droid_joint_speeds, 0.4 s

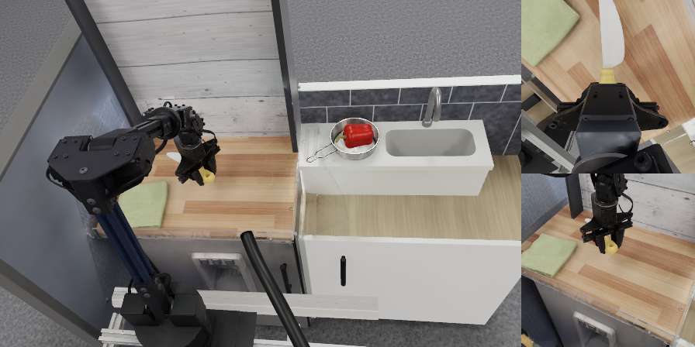R joints 4 8 29 4 51 -55, 286 18 63, 1 1 -100, 82 -57 0, 26. Camera -195 -254 715, 58 20 -79, 13 -98 -15

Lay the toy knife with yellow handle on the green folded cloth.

[0.41, -0.08, 0.11, 0.00, -0.02, 0.54, 1.00]
